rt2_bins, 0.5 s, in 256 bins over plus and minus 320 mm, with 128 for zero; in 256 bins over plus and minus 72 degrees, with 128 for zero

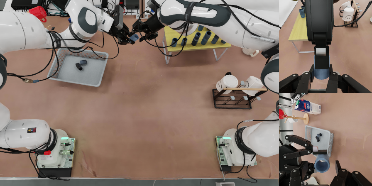R 513 47 320, -1 71 -71, 2 -71 -71, 65. L 516 69 296, 2 -71 -71, -100 -3 0, 34. Camera -91 18 1046, 36 1 -93, 0 -100 -1

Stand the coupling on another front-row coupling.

0 128 128 128 128 128 128 67 128 128 128 128 128 128 254
